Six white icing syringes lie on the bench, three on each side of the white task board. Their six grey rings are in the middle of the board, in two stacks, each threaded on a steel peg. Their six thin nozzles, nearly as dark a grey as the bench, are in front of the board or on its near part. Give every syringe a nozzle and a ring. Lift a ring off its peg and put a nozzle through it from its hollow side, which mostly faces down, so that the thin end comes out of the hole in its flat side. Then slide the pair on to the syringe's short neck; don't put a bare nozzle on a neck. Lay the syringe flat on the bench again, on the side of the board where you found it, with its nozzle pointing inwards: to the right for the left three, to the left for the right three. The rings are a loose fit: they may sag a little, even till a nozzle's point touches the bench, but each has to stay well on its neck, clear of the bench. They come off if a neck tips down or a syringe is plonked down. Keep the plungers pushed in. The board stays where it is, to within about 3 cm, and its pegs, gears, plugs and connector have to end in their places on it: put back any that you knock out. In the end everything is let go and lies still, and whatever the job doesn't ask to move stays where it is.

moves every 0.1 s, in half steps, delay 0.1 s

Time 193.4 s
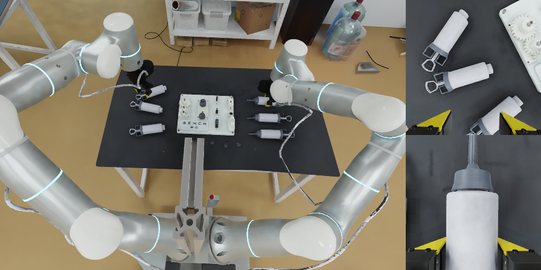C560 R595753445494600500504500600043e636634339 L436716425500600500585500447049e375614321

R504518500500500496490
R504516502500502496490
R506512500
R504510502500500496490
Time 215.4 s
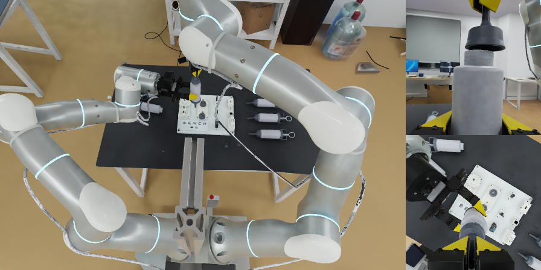C560 R496671415499600500588500547006e579605320 L501698415598500479479500402043e360652346

R502520504
R502514506
R501506510
R501502512
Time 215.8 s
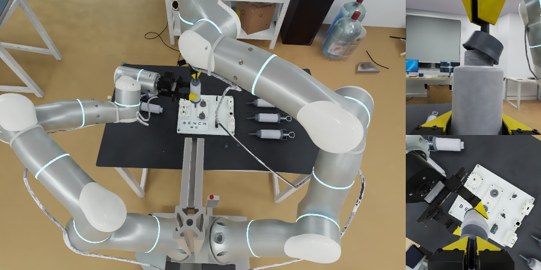C560 R496675415499600500588501547006e578605320 L501698415598500479479500402043e360652346

R501500514
R502500508
R506500502
R508500498
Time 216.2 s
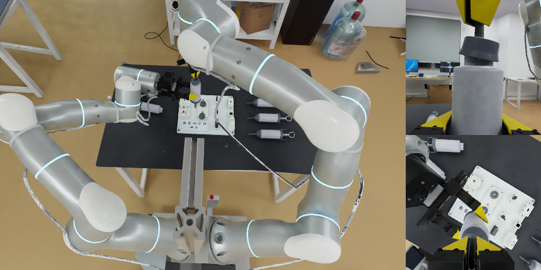C560 R495675417499600500588501547006e577606321 L501698415598500479479500402043e360652346

R508500496
R506500496500500498514
R504500498500500498514
R504500500500500498511
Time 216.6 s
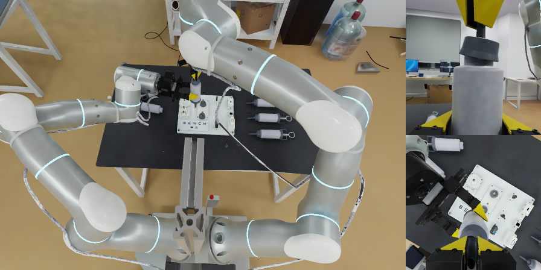C560 R496675416499600500588501547013e578606321 L501698415598500479479500402043e360652346

hold
hold
hold
hold
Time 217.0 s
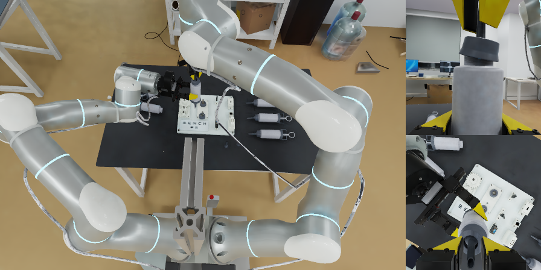C560 R496676416500600500588500547019e578606321 L501698415598500479479500402043e360652346

R500502500
R500506500
R500512500
R500516500
R502512500
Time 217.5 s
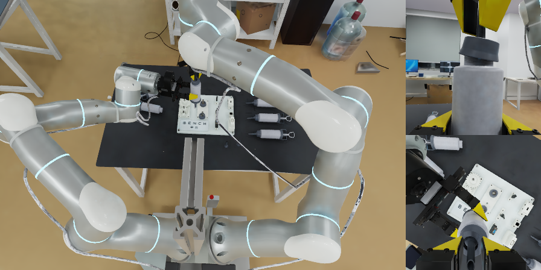C560 R496677416500600500588500547019e578606321 L501698415598500479479500402043e360652346

R502512502
R502512502
R502512502
R502514502
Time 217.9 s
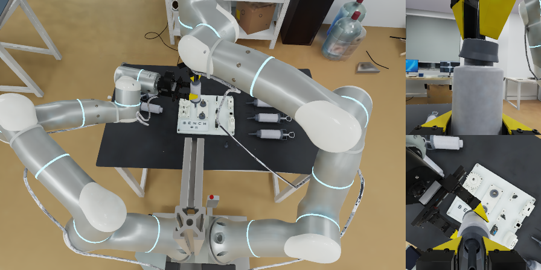C560 R496678416500600500588500547019e578606321 L501698415598500479479500402043e360652346

R502512502
R504510502
R504508502
R502504502
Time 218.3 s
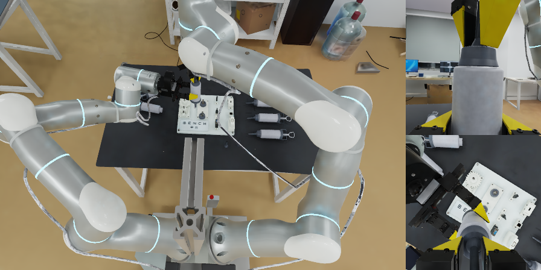C560 R496680416500600500588500547019e578606321 L501698415598500479479500402043e360652346

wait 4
R502484502
R500468502
R495444514
R491428523
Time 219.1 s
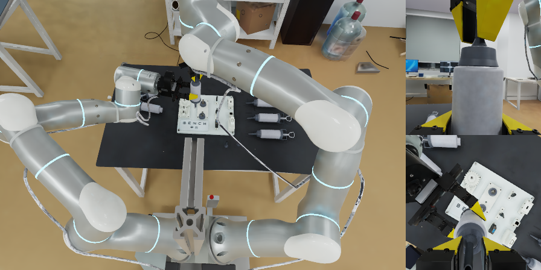C560 R497677416501600499588499547019e578606321 L501698415598500479479500402043e360651346

R487436521
R504452528 L488504499500500506490
R524466533 L478510497503500510490
R536498528500502502529 L452518495505496522490
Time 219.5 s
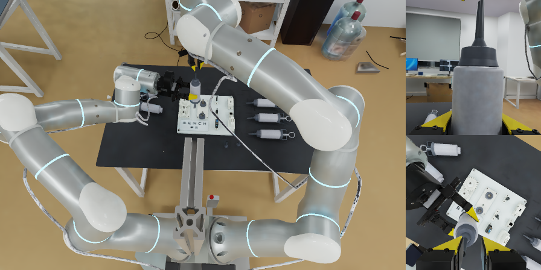C560 R498667420501600500588499547019e575607323 L500698414598502479479500402043e359650345

R537524518500502502529 L433526492506494530490
R526528505500500500517 L450516495505496520490
R514536499 L450518497505496520490
R504544496 L441528489504496528490
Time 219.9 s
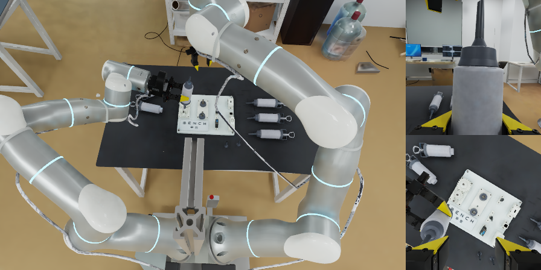C560 R503670424500600501589500546047e579607324 L490702413597518482481501402043e357643338

R504544494 L444520495503496526490
R506548496 L440520497505496526490
R504550500 L434526494506496530490
R506544498 L440518497505494524490
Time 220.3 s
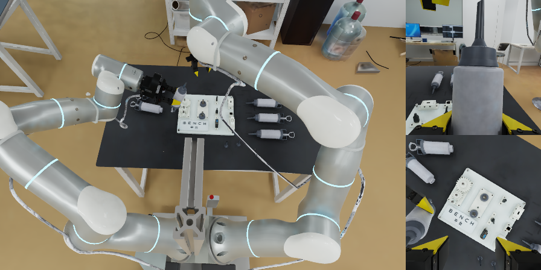C560 R503678424499600501588500547048e580607324 L479707411592536484483500402043e356636331

R506546496 L438518497505494524490
R504548498 L431526492504496530490
R506542496 L444518495503496524490
R506546496 L440520501505494524490
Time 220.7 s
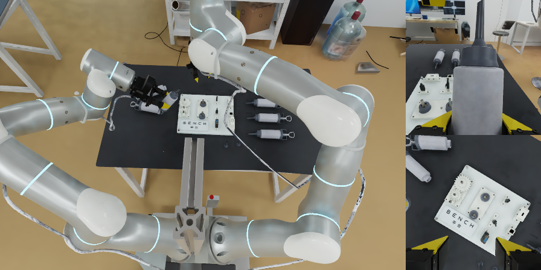C560 R504687423499600501588500547048e581608325 L468711410584553487485499401043e355630323

R504550500 L434528496506496530490
R504544496 L444522497503496524490
R506548496 L448528499503494524490
R502552498 L444542493504494530490
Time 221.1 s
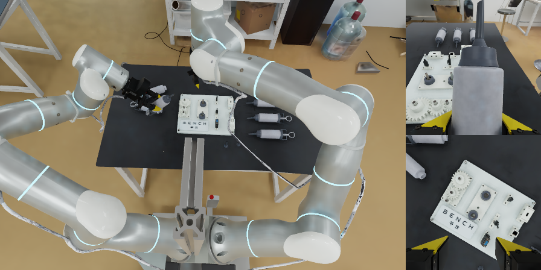C560 R504695423499600501588500547048e582608326 L457716409573568491488500401043e355626317

R504546496 L456534494503496522490
R504548496 L456536494503496522490
R502550498 L450550493504496530490
R504546496 L460540492503498524490
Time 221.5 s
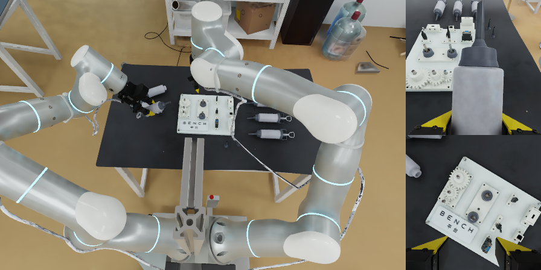C560 R504704424499600501588500547048e581609327 L447725407559581494491500400043e355624314

R506550496 L458538494503496522490
R502552500 L450548493502494528490
R502546496 L460542492501496524490
R504550496 L460542494501498524490
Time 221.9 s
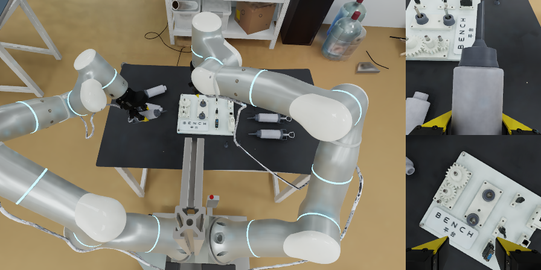C560 R505713423499600501588500547048e581611329 L439733405543590497494500400043e356623313

R502552498 L455552490502498530490
R504546496 L466542492501498522490
R506552496 L474544495501498524490
R502552498 L472552498502498528490
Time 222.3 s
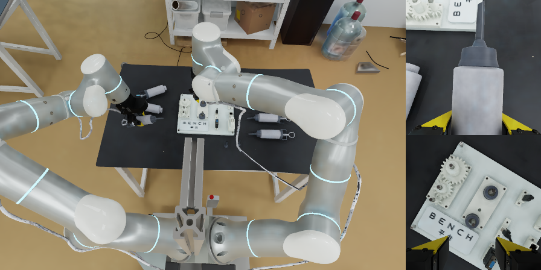C560 R505722423499600501588500547048e579613331 L431742403526596499496500400043e357622314

R504546496 L486540497499502520490
R504540496 L492534498499502516490
R500534500 L490534503501500516490
R502534498 L494534500501502516490
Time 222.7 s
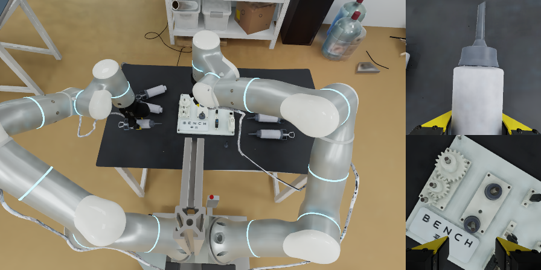C560 R505730423499600501588500547048e578615333 L427749403512599500497500400043e360623318

R502528498 L496526500499502512490
R502520498 L500520500498502506490
R500512500 L498518502500500506490
R500510500 L496520500
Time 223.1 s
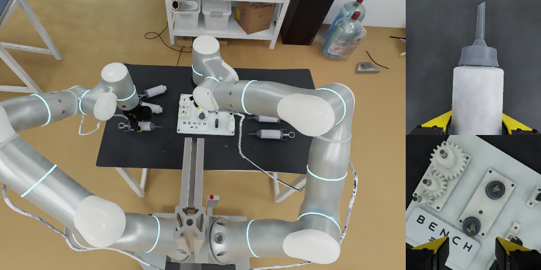C560 R505734423500600501588500547048e577616335 L426754403505600500496500400043e362623322

R500510500 L500516500500500504490
R500508500 L498512500
R500504500 L500512500
L498514500500500502490
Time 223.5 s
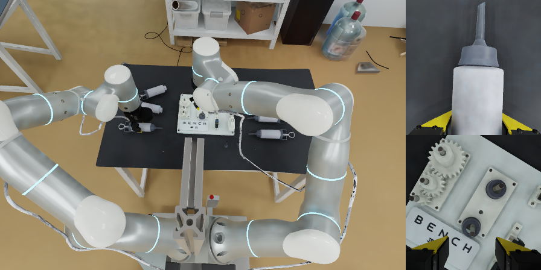C560 R506736423500600500588500547048e576616335 L426756403502600500496500400043e363624324

L498512498
L498510498
L498508500
L498506500
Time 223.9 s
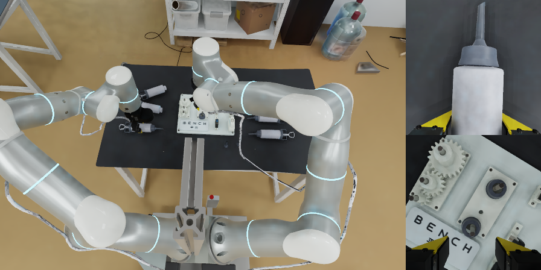C560 R506736423500600500588500547048e576616335 L426757403502600500496500400043e364624325

L498506498
L498506498
L498506498
L498506498
L498504498
L498504498
L498504498
R498510500 L498504498500500502516
R498520498 L498504498500500502516
R500542496 L498490498498502500511
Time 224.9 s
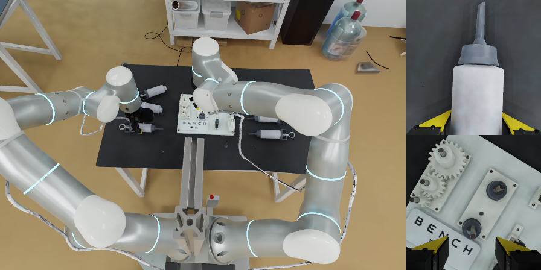C560 R505736423499600501588500547048e576617336 L426758403501600501496501400052e364624325

R504560494 L502472500
R506570492 L502444508
R508568492 L505424514
R506548494 L505436516
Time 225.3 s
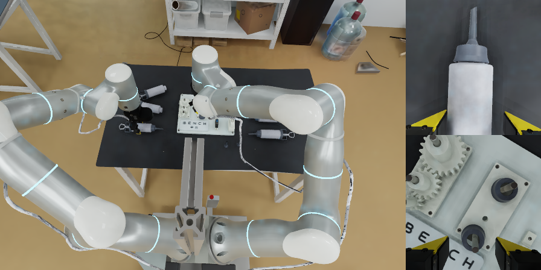C560 R504746423499600501588500547048e573620338 L426753402501600498496498400058e364622323

R506536494 L510440530506504500500
R502528496 L512440537502508502500
R504526496 L514440543504508500500
R504520496 L519454559504510500500
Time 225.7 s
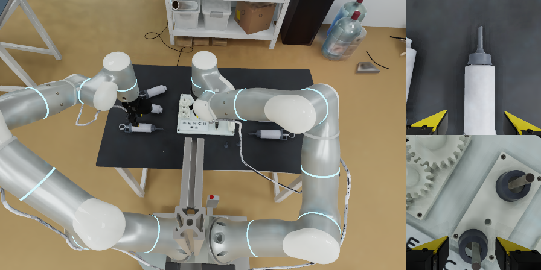C560 R504752423499600501588500547048e571623340 L427742407500600499492499400058e364620320

R504512496 L520472567502512500500
R502508498 L526476577502512500500
R502506498498500500472 L526482577502510500500
R502506498498500500472 L526490579502510500500
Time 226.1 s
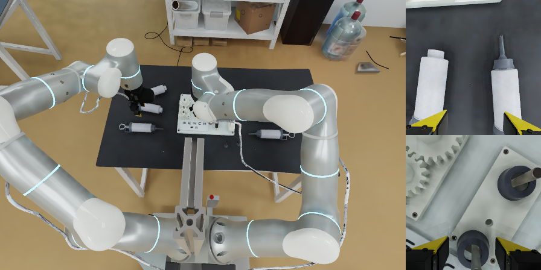C560 R505754423500600501588500547042e571623341 L430737419500600499484499401058e368622326

R502502498498500500484 L524494575502510500500
R500502496498500500489 L520506565500508500500
R500502496500500500489 L517516555500506500500
R500486496500500500489 L510522534
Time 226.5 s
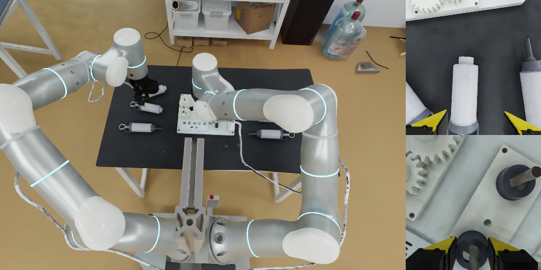C560 R505754423500600500589500546032e571623341 L433737432500600500478500403058e373626335

R500472496 L507522514
R498444500 L502512504
R496422502
R492422506
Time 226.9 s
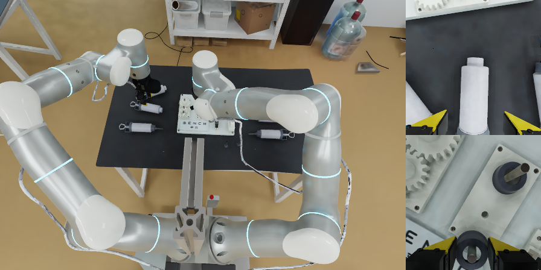C560 R506749421501600499589500546032e573621339 L434740435500600500477500403058e375628339

R504426494
R519430481
R519448481
R531470472
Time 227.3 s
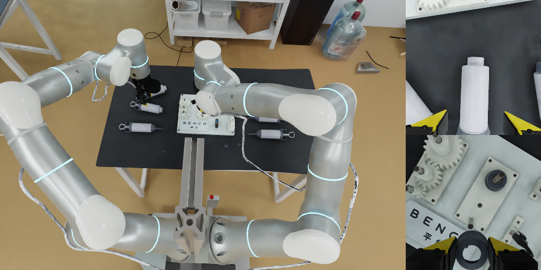C560 R508736420500600500589500546032e579615334 L434740435500600500477500403058e375628339

R548486457
R556490453
R557492451
R559496449
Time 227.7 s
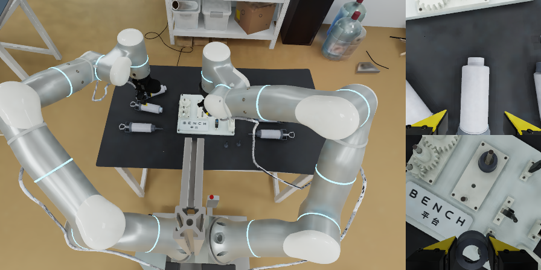C560 R516734412499600500589500547032e586610328 L434740435500600500477500403058e375628339

R561498447
R542498466
R542498466
R548496459
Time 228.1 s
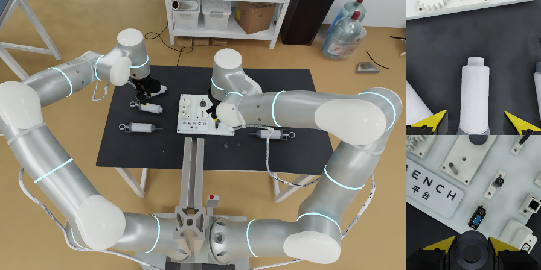C560 R525734404500600500588500547032e595606323 L434740435500600500477500403058e375628339

R559498449
R540498466
R540498466
R548496459
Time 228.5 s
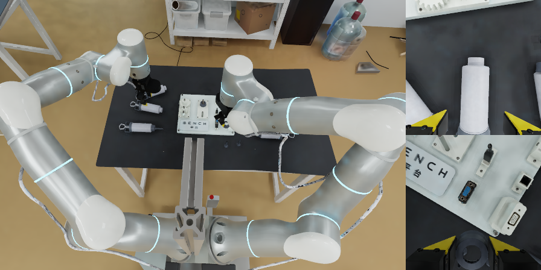C560 R534734396500600500588500547032e603603317 L434740435500600500477500403058e375628339

R557498447
R538498464
R538500466
R540500466
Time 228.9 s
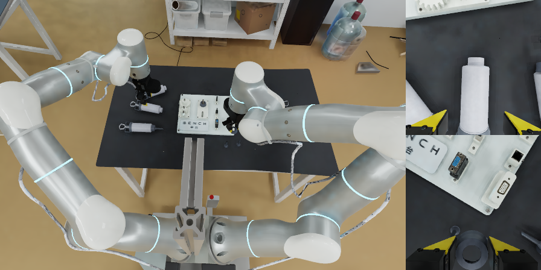C560 R542734388500600500588500547032e612601311 L434740435500600500477500403058e375628339

R542502462
R534500468
R519498483
R515504487
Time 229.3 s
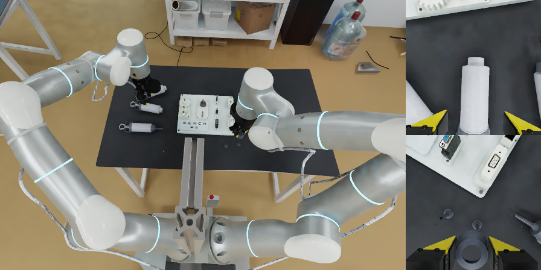C560 R549734382500600500588500547032e619601306 L434740435500600500477500403058e375628339

R515508489
R515510485
R513508489
R510506491
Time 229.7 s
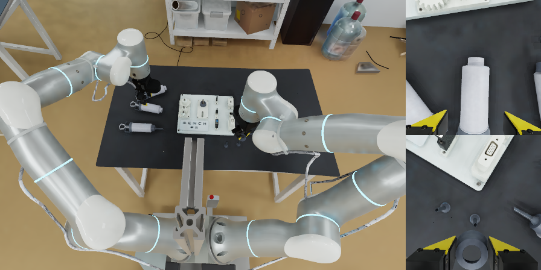C560 R552736380500600500588500547032e621601305 L434740435500600500477500403058e375628339

R508504494
R506506496
R502508500
R502512500
